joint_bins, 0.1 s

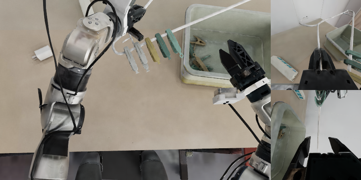R joints -33 -50 -18 21 -38 -53 24, 386 -203 221, 84 54 -5, -3 14 99, 52. L joints -92 16 -14 46 -27 60 -20, 475 0 212, 68 -55 -48, -59 -80 8, 6. Camera 151 12 701, 24 -2 -97, 7 -100 4

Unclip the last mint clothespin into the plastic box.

140 143 129 94 124 147 137 201 128 128 128 128 128 128 128 0
